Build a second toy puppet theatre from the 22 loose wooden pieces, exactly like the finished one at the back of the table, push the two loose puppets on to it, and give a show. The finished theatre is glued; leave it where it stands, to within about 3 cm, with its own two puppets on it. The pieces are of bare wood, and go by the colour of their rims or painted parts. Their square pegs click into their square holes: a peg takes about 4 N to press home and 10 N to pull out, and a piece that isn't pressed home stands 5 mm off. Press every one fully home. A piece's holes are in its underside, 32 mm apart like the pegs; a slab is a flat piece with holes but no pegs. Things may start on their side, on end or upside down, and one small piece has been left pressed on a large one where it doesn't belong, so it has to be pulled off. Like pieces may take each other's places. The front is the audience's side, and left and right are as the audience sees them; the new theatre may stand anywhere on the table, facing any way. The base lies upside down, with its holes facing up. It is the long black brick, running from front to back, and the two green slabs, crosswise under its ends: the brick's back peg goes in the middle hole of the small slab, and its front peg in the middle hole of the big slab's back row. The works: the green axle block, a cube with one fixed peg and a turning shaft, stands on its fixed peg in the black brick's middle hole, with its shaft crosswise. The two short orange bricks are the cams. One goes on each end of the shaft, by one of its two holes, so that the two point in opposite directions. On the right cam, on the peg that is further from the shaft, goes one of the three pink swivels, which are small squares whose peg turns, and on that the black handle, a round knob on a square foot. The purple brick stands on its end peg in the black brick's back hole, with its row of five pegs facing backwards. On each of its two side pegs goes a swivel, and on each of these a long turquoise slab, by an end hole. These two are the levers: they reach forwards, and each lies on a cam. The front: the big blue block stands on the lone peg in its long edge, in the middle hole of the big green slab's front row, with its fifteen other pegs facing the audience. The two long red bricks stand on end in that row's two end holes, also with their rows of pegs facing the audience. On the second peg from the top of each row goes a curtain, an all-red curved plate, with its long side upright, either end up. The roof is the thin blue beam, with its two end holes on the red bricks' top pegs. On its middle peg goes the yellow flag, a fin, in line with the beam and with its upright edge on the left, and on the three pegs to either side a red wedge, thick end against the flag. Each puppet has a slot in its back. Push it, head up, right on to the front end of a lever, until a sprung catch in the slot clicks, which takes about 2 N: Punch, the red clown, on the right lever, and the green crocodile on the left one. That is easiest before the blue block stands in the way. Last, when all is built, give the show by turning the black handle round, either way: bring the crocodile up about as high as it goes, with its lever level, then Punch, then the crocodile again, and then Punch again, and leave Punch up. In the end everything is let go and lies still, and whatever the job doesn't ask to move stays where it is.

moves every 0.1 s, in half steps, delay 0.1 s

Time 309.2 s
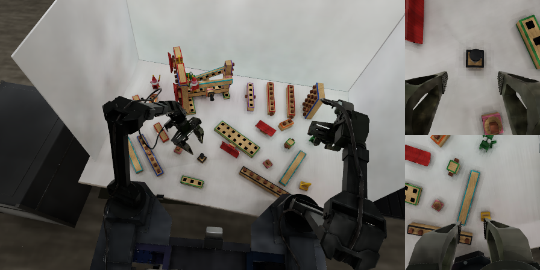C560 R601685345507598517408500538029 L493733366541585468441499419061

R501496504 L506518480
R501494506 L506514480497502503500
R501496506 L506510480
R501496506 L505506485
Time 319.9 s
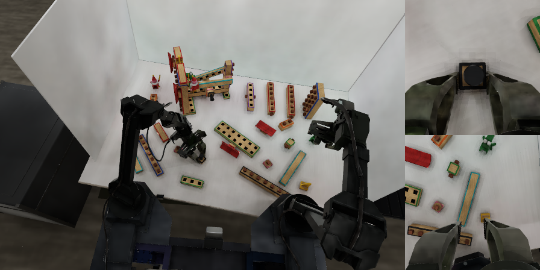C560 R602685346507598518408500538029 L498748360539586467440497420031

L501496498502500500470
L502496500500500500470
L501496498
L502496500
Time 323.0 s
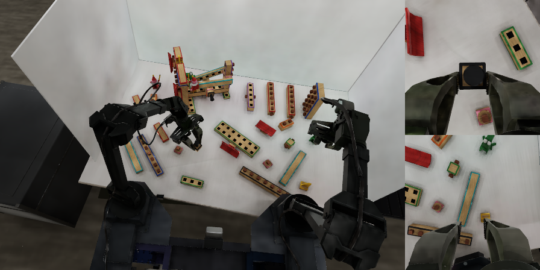C560 R602685346507598517408500538029 L493720362536588468435499424031

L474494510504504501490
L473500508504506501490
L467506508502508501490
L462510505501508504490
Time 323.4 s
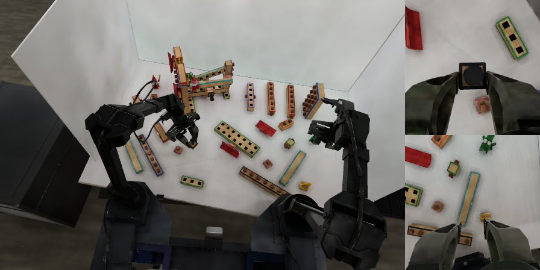C560 R602685346507598517408500538029 L488719364534589470432501427031

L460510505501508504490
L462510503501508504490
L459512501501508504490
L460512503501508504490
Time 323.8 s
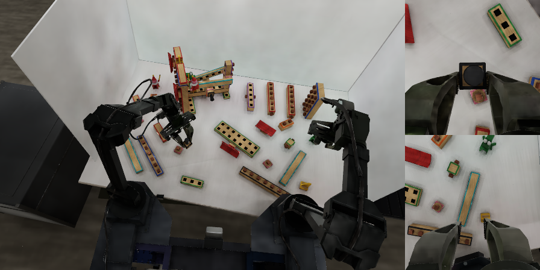C560 R602685346507598517408500538029 L482720365531590469428501430031

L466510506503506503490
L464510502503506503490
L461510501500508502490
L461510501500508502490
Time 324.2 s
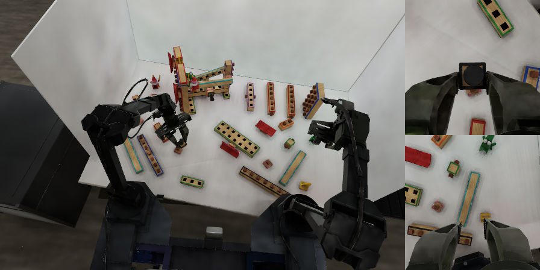C560 R602685346507598517408500538029 L477721365528591469425501434031

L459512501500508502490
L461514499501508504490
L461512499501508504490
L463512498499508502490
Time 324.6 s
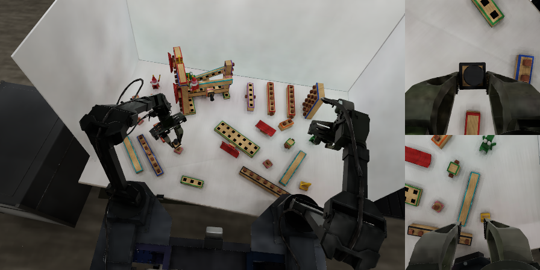C560 R602685346507598517408500538029 L471722365525592469421500438031

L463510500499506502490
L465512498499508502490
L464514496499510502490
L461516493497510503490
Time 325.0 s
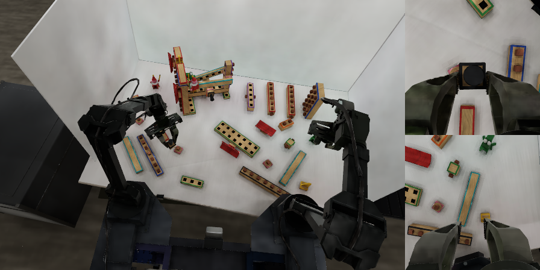C560 R602685346507598517408500538029 L466723366522592469418500443031

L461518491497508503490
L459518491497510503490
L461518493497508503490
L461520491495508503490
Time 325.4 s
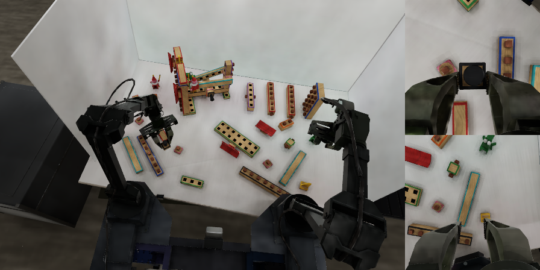C560 R602685346507598517408500538029 L460724365519593468415499448031

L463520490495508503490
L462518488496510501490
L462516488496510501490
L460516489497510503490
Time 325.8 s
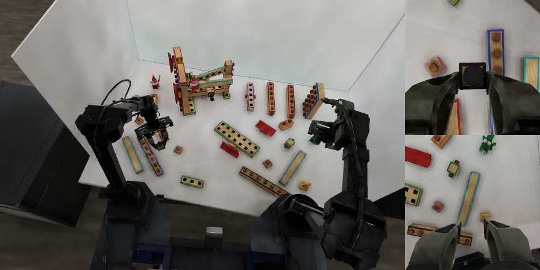C560 R602685346507598517408500538029 L454726365516593466412498453031

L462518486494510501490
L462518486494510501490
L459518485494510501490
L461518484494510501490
